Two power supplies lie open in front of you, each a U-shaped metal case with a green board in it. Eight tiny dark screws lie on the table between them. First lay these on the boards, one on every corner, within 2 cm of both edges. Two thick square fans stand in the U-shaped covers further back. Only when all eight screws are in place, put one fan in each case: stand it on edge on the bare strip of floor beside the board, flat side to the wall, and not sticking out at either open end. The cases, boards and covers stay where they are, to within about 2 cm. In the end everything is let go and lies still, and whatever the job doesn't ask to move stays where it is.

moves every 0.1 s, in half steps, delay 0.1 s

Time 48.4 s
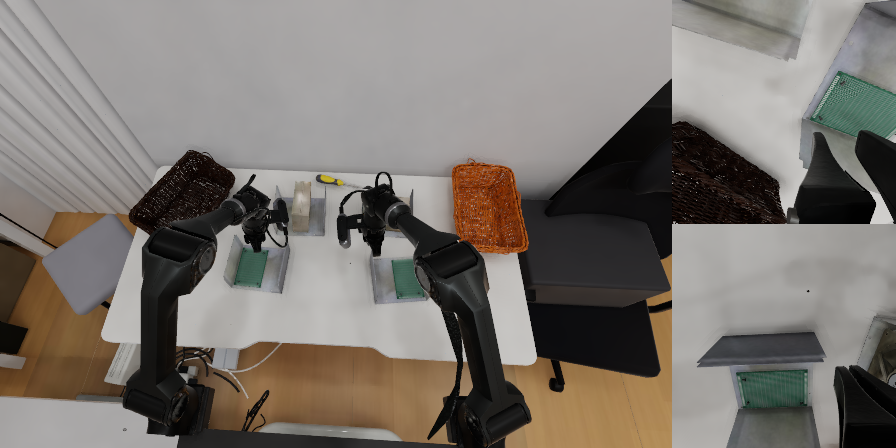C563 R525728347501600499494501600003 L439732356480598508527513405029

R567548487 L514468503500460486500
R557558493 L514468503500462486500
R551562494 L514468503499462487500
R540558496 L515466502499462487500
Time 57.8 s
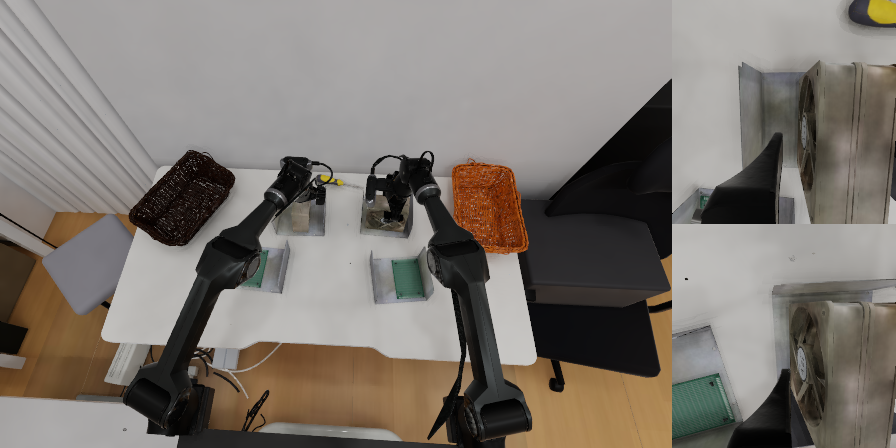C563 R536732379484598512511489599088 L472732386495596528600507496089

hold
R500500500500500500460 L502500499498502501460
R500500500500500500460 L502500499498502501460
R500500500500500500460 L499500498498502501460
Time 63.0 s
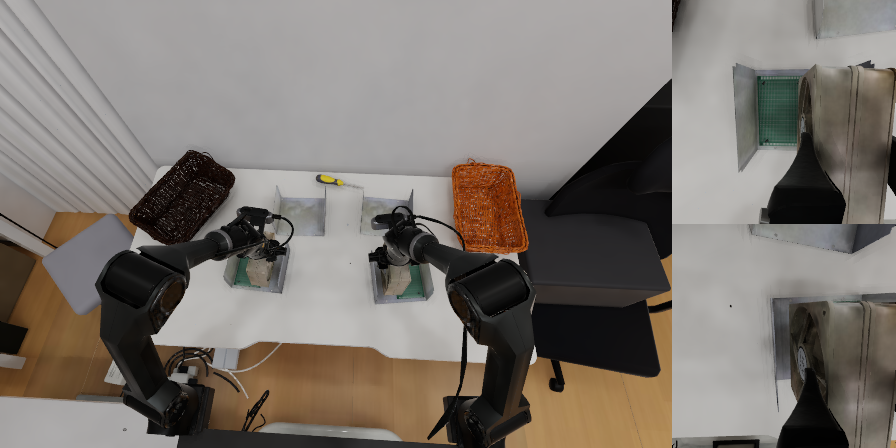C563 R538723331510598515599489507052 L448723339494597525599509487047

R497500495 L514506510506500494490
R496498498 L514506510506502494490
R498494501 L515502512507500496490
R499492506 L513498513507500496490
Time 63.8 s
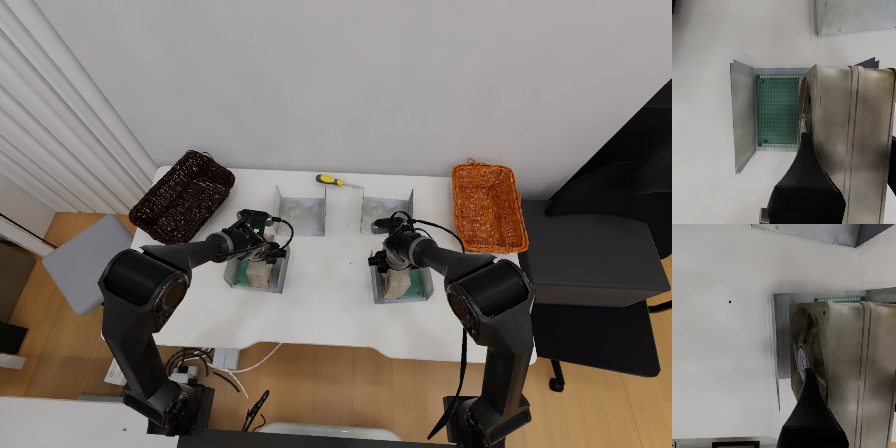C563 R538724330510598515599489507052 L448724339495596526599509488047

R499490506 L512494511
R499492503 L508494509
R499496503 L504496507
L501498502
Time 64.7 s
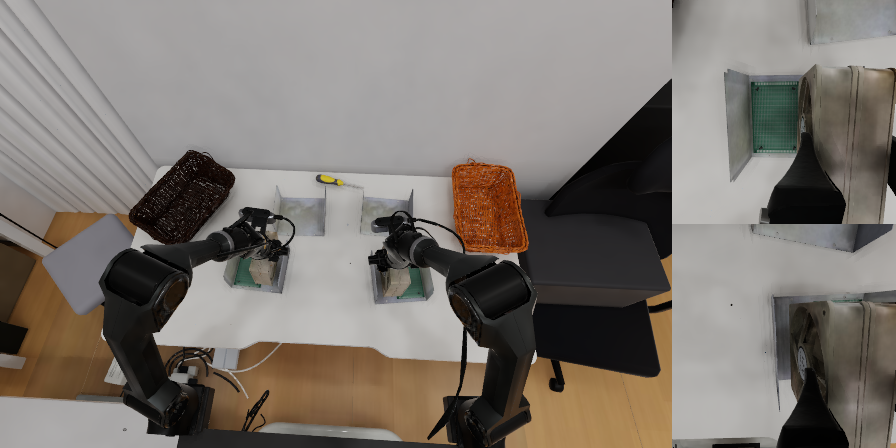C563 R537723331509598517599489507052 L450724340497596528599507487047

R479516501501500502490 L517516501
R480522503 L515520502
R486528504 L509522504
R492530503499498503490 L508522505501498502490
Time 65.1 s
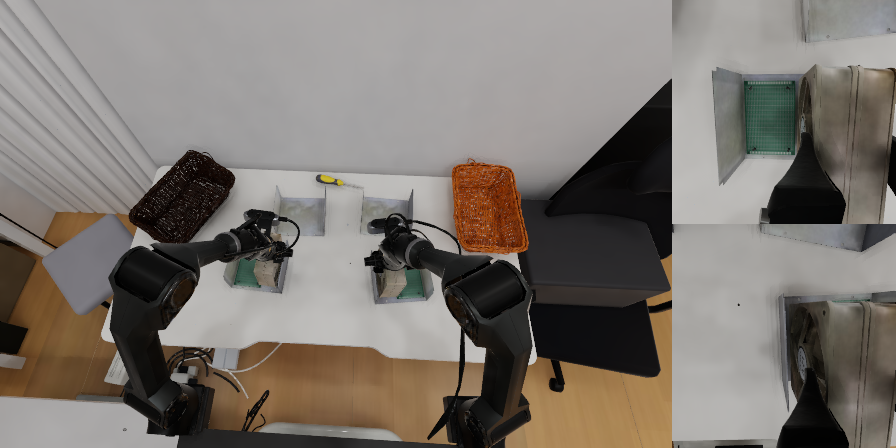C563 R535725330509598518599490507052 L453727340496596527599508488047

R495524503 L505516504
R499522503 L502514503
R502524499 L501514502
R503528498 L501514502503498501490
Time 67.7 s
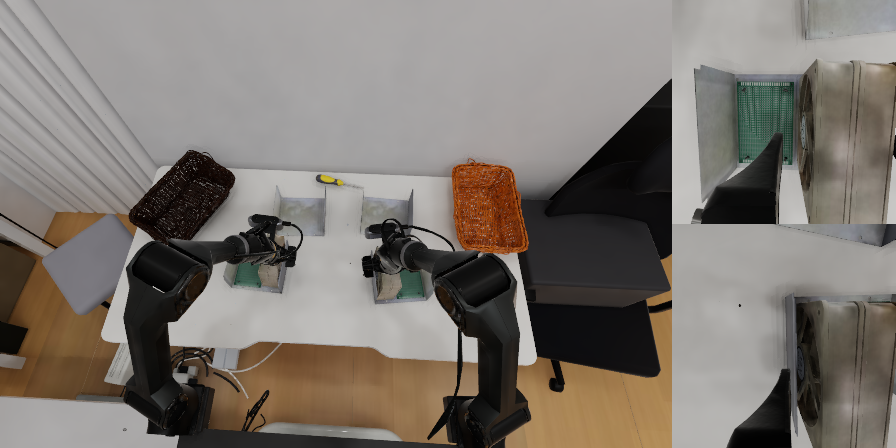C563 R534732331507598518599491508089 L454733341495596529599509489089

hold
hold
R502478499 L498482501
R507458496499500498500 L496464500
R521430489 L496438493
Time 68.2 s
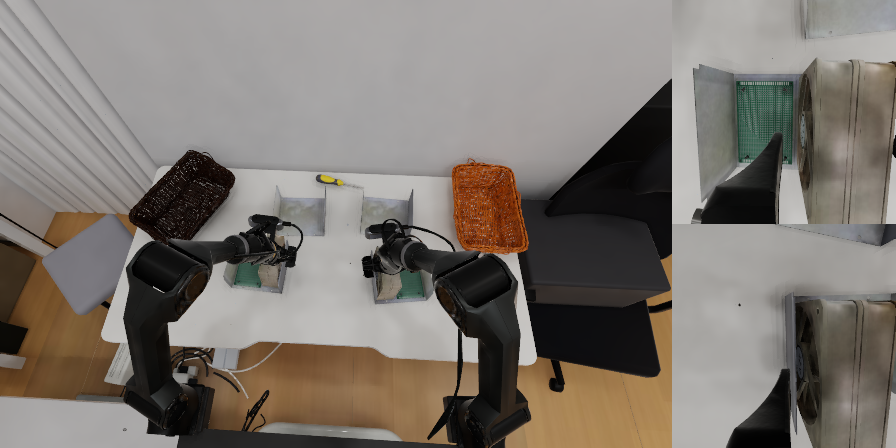C563 R534730331507598519599492509089 L454732341496596529599508488089

R535414481 L494416487
R554416469 L491412475
R567424463 L492414465
R555450468 L496438467
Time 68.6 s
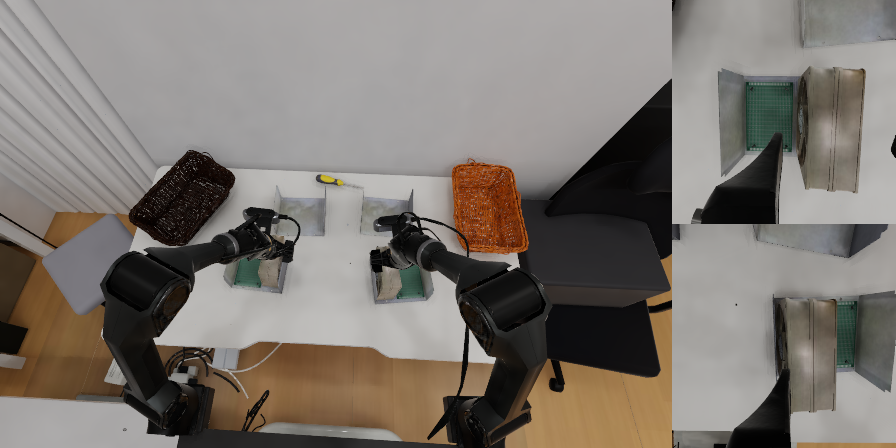C563 R541716328507598520599491508089 L453718338496595530599508489089

R536472475 L497460473
R520486483 L497476480
R515490486 L498480485
R515488486 L499480487
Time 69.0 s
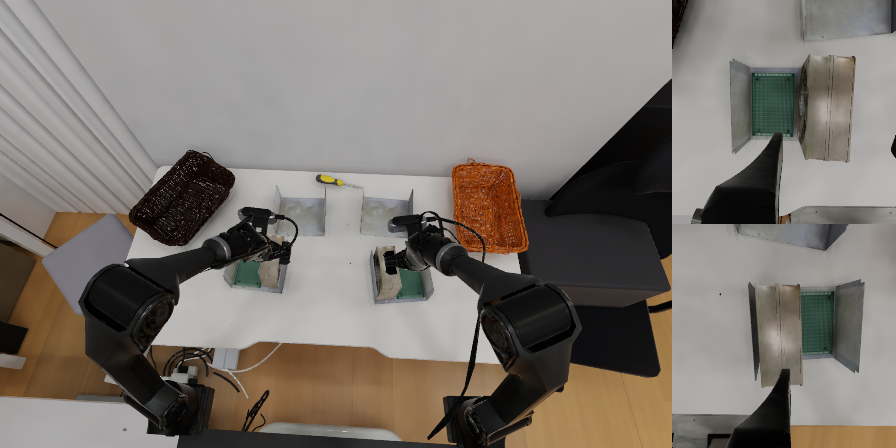C563 R546712326508598519599491508089 L453714335495596529599508489089

R516488488 L499480487
R511492488 L500484488
R506494491 L499488491
R503496493 L500490493
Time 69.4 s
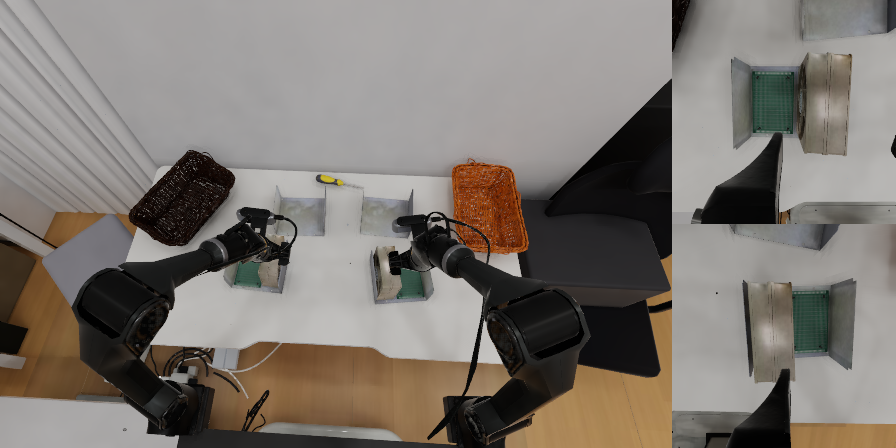C563 R548711325507598519599491508089 L453712334495596529599508489089

R501498494 L501490494
R501498494 L502490496
R501498494 L501490497
R501498494 L501492497
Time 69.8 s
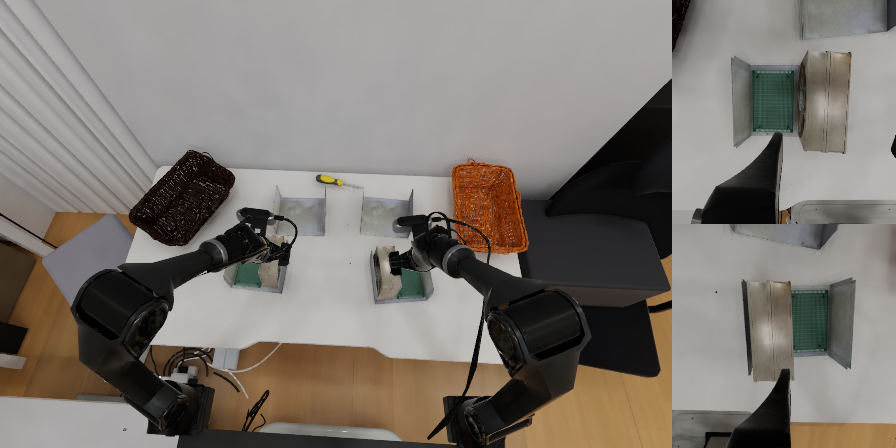C563 R548711325507598519599491508089 L453712334495596529599508489089

R501498497 L500496500
hold
hold
hold
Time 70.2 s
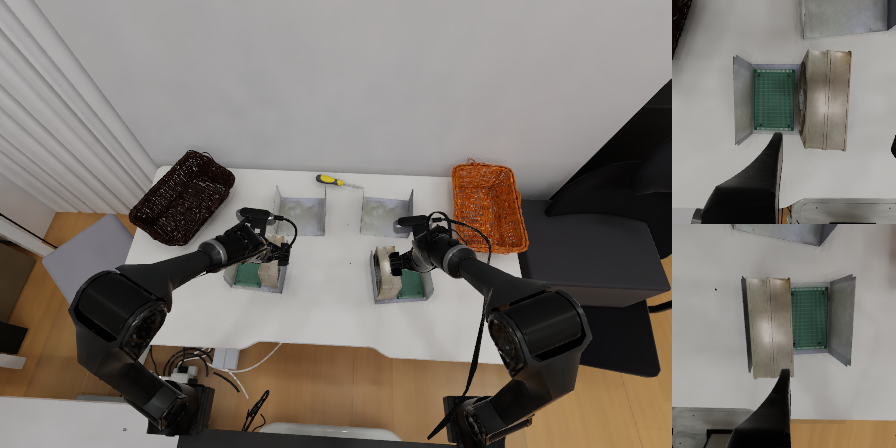C563 R548711324507598518599491508089 L452711333495596529599509489089

hold
hold
hold
hold
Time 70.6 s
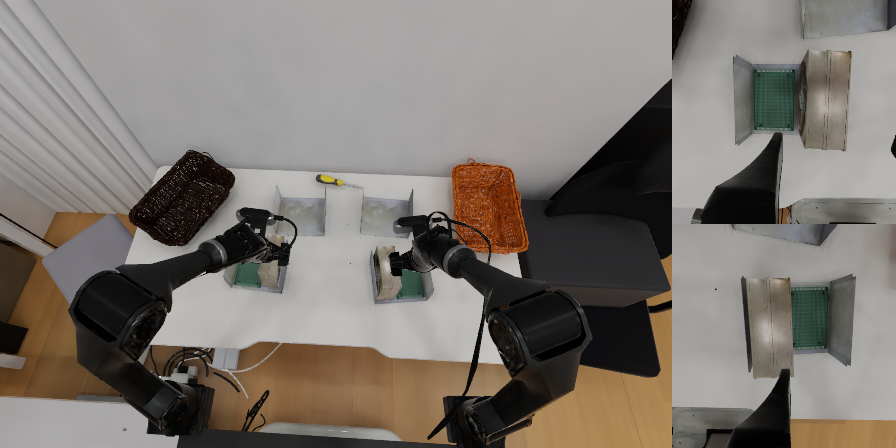C563 R548711324507598518599491508089 L452711333495596529599509489089

hold
hold
hold
hold
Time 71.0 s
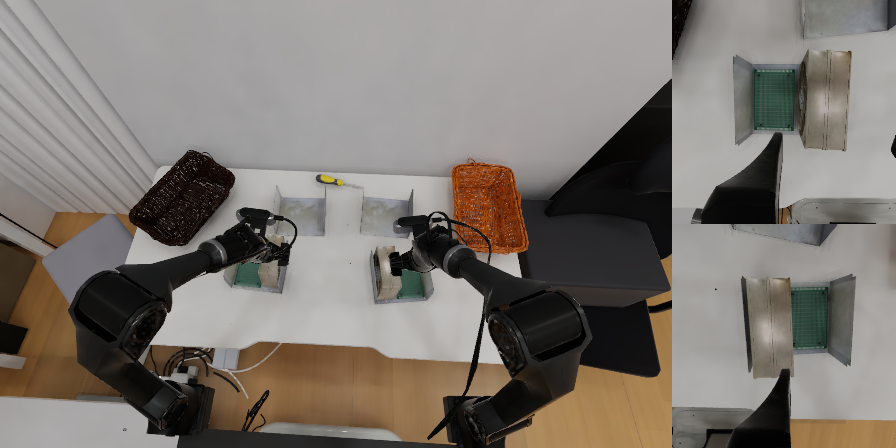C563 R548711324507598518599491508089 L452711333495596529599509489089

hold
hold
hold
hold
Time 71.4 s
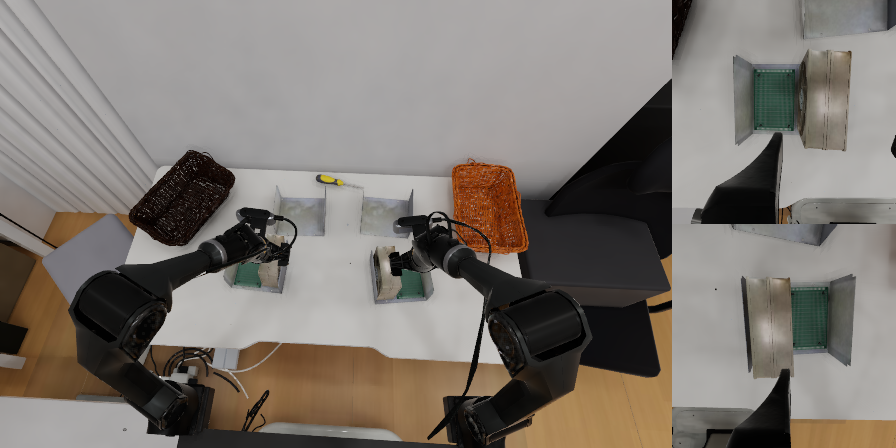C563 R548711324507598518599491508089 L452711333495596529599509489089

done
